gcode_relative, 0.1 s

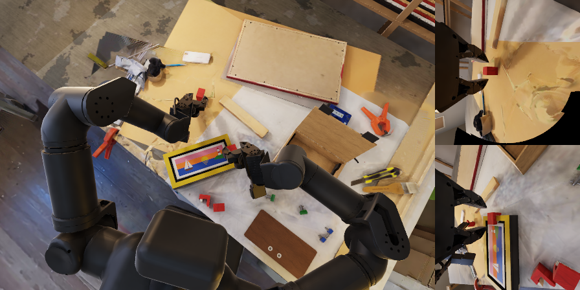R 409 -12 106, 39 35 -85, -64 77 3, 56. L 582 203 58, 71 8 -70, -11 99 0, 51. Camera 158 -38 957, 27 9 -96, 36 -93 1

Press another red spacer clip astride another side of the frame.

T1 G91 G1 X0.0 Y0.0 Z0.0 A0.0 B0.0 C0.0 S56.7
T2 G91 G1 X1.9 Y-0.6 Z-3.8 A0.2 B-0.2 C-0.2 S50.1
